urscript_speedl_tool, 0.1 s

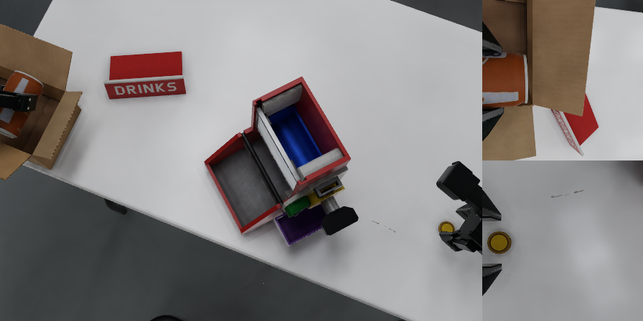R 384 1022 147, -16 98 14, 63 0 77, 48. L -386 933 355, 42 87 26, 88 -31 -37, 58. Camera 1075, 0 97 25, 100 0 0

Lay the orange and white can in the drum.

speedl(in_tool([0.000, 0.000, 0.000, 0.00, 0.00, 0.00]), a=5) # right
rq_move(142) # right
speedl(in_tool([0.028, 0.048, -0.072, -0.33, 0.14, 0.29]), a=5) # left
rq_move(142) # left
